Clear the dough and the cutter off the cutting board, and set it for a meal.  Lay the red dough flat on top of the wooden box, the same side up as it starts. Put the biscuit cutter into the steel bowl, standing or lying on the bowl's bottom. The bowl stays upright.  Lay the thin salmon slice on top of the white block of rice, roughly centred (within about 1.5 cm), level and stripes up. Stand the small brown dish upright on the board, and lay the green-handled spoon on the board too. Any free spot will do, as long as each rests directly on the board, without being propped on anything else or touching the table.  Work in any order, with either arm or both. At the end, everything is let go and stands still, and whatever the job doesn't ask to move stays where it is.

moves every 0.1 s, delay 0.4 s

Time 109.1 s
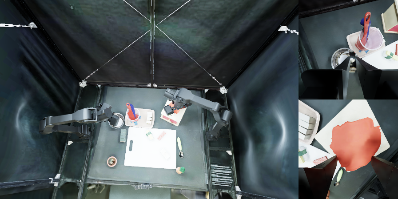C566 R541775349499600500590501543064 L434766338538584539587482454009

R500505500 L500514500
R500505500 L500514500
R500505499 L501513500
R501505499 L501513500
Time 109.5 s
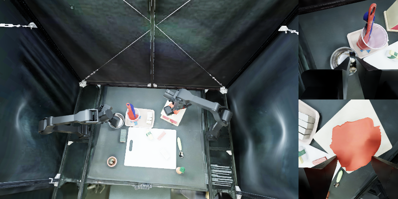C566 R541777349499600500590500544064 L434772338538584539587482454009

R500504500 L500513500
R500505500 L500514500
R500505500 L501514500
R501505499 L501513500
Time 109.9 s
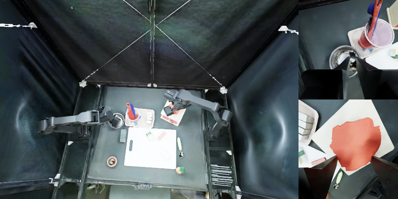C566 R541779349499600500590501544064 L433777338538584539587482454009

R501505499 L500514500
R500505500 L500515500
R500505500 L501514500
R500505500 L501513500
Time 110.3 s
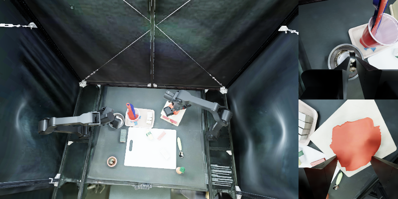C566 R541780349499600500590501544064 L433782338538584539587482454009

R500505499 L500514500
R500505500 L500514500
R500504500 L500512500
R500503500 L500510500
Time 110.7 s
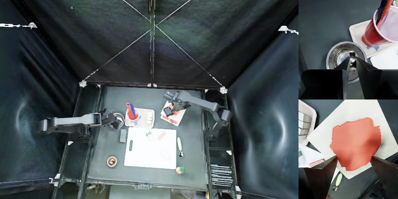C566 R541782349499600500590501544064 L433788338538584539587482454009

R500503499 L500508500
R500502499 L500506500
R500502500500500499522 L500503500500500500534
R501501500500500499522 L500501500500500500534
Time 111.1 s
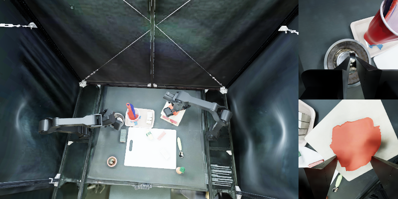C566 R541783349499600500590501544064 L433793338538584539587481454009

R501501500500500500514 L501500500500500500523
hold
hold
hold
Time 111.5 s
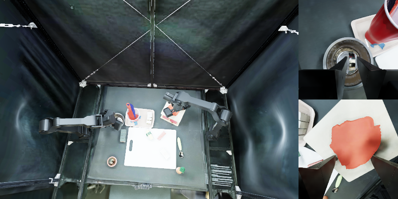C566 R541784348500600500590500544080 L433795338538584539587481454030

hold
hold
R500495500 L500496500
R500489500 L499492500
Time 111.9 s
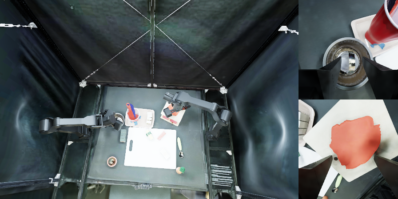C566 R541784348500600500590500544086 L433795338538584539587482454043

R499485500 L499489500
R500486500 L500489500
R500486501 L500489500
R500486500 L500489499
R500486500500500500495 L499489499500500500522
R500486500500500500495 L499490500500500500522
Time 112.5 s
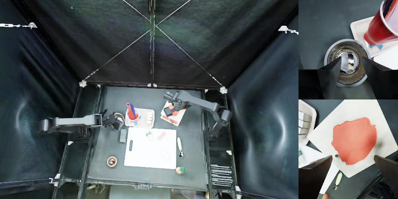C566 R541780348500600500590500544086 L433792338538584539587482454043

R500486500500500500490 L500490500500500499533
R500486500500500500490 L500490500500500500519
R500492500500500500490 L500493500500500500511
R500497501500500500490 L500497500
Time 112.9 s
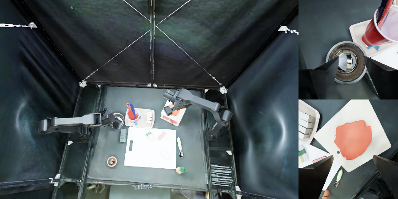C566 R541775348500600500590500544081 L433787338538584539587482454060

R500500501500500500490
R500500501500500500494
R500500500500500500490
hold
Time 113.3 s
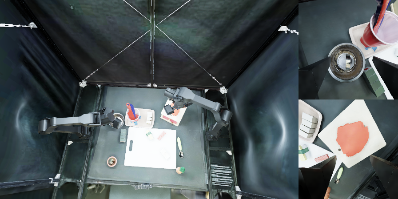C566 R541771348500600500590500544061 L434784338538584539587481454086

R500500500500500500506
hold
hold
hold
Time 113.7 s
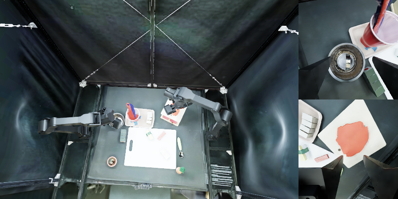C566 R541771348500600500590500544045 L433784338538584539587481454086

R499500499
R497502497500495500500
R494503495500489500500
R490505492500483500500
R487507489500479500500
R484508487501475500500
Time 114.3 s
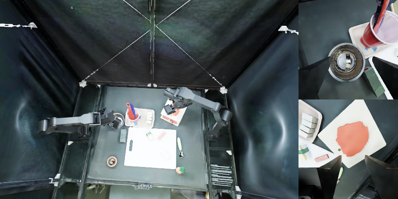C566 R541771348500600500590500544047 L433784338538584539587481454086

R483509485501471500500
R482510482500468500500
R482511480500466500500
R481512477500464500500
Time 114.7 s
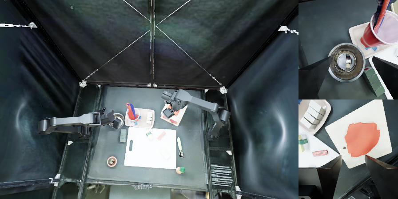C566 R537773344500600500576500565047 L433784338538584539587481454086

R481512476501463500500
R482512474501462500500
R483512473500462501500
R484512473500463501500
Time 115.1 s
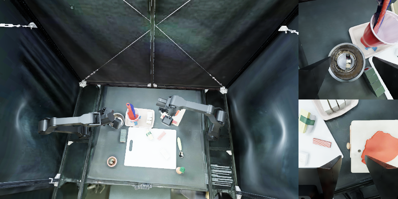C566 R530777337500600500541500591047 L433784338538584539587481454086

R486513473500465500500
R488512474501467500500
R490511475501469500500
R492510478500472500500
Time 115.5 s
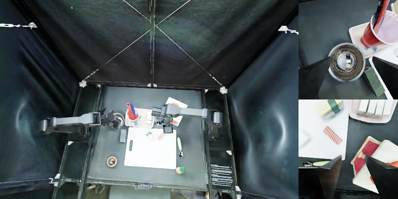C566 R524782327500600499489500599047 L433784338538584539587481454086

R493509480500476500500
R495507483500480500500
R497505488500486500500
R498503493500492500500
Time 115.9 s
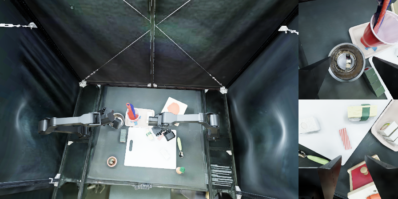C566 R520787317500600499447501585047 L433784338538584539587481454086

R499501498500497500500
hold
hold
hold
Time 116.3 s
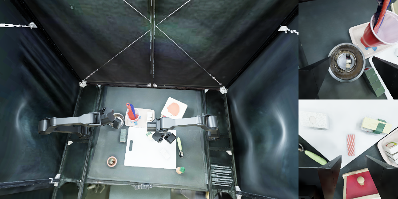C566 R518790311500600499428501570047 L433784338538584539587481454086

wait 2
L502500497500502501500
L507502487499508504500
L514503473498517507500
L518505459498526510500
L519507447498532513500
L517508437498537515500
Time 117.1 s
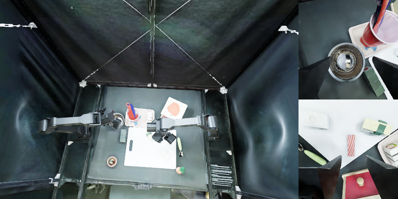C566 R518790311500600499427501569047 L434784337538584538586482453086

L511510429498540516500
L503511424499542516500
L495512423500543516500
L487512425500542516500
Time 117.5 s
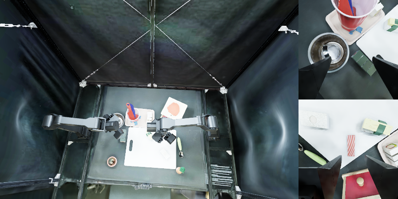C566 R518790311500600499427501569047 L441787320536591521565492425086

L480512431501539515500
L476511440501534513500
L476510452501528511500
L480508465501521508500
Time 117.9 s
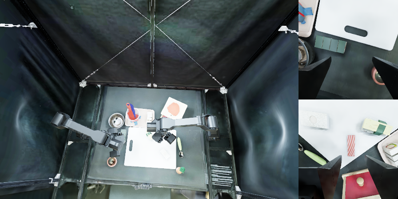C566 R518790311500600499427501569047 L441791291521598502514499401086

L487505479501513505500
L495501491500505502500
L499500498
hold
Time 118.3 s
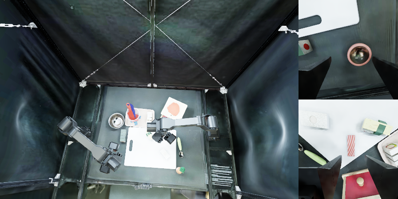C566 R518790311500600499427501569047 L432795269503600498470499405086

hold
hold
R500506499 L500503500
R499511500 L500506500
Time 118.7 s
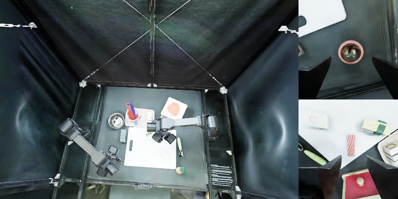C566 R518790311500600499427501569047 L429796265499600498463498407086

R501515500 L500509500
R500515500 L500508499
R500515500 L500508500
R500515500 L500508500
R501515500 L500508500
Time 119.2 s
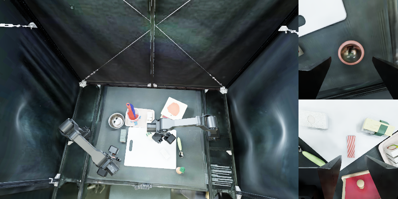C566 R518792311500600499427501569047 L429798265500600498463498407086

R501516500 L500508500
R500516500 L500509500
R500515500 L500509500
R501515500 L500508500
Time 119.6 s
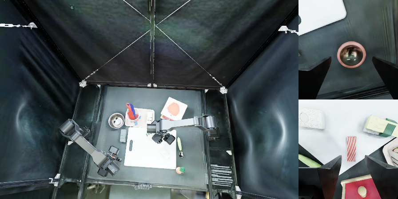C566 R518798311500600499427501569047 L429801265500600498463498407086

R501515500 L501507500
R500513500 L500507500
R500511500 L500507500
R501508500 L500505500
